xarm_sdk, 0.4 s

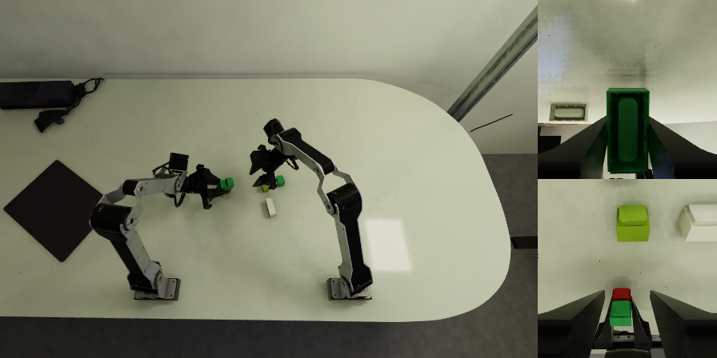R 352 5 83, -15 57 -81, -97 -24 1, 48. L 336 112 44, 21 -76 -61, 96 27 0, 31. Camera -105 -32 943, 47 -2 -88, 0 -100 2
right.set_servo_cartesian([352.2, 5.3, 83.5, 179.2, 36.0, -76.9])
right.set_gripper_position(463)
left.set_servo_cartesian([336.1, 111.9, 43.8, 179.8, 52.4, 105.4])
left.set_gripper_position(300)

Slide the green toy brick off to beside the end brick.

right.set_servo_cartesian([345.0, 74.9, 82.7, 179.8, 47.9, -75.7])
right.set_gripper_position(473)
left.set_servo_cartesian([335.9, 111.9, 43.6, 179.9, 52.4, 105.5])
left.set_gripper_position(171)
